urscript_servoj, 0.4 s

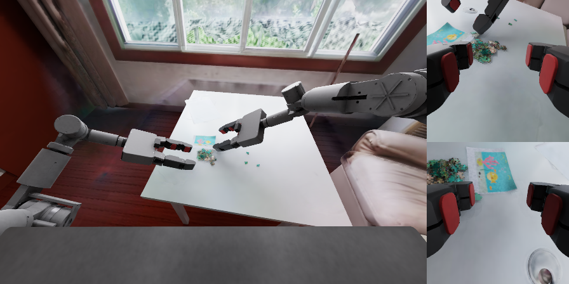R joints 5 94 91 40 -122 -45 67, 720 -39 36, 33 64 -70, 94 -29 17, 106. L joints -116 -71 107 -87 -81 80 50, 575 114 70, 11 -87 -48, -97 -20 16, 106. Torso joints 474. Base. Camera 139 -1 665, 67 0 -75, 0 -100 0
servoj([0.0888, 1.6444, 1.5887, 0.6918, -2.1206, -0.7907, 1.1765]) # right
rq_move(0) # right
servoj([-2.0317, -1.2398, 1.8596, -1.5259, -1.4092, 1.3930, 0.8777]) # left
rq_move(0) # left
set_torso([0.474])
set_base([0.000, 0.000, 0.0000])

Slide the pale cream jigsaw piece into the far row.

servoj([0.0937, 1.5956, 1.5867, 0.7069, -2.1216, -0.8201, 1.1380]) # right
set_base([0.000, 0.000, -0.0001])
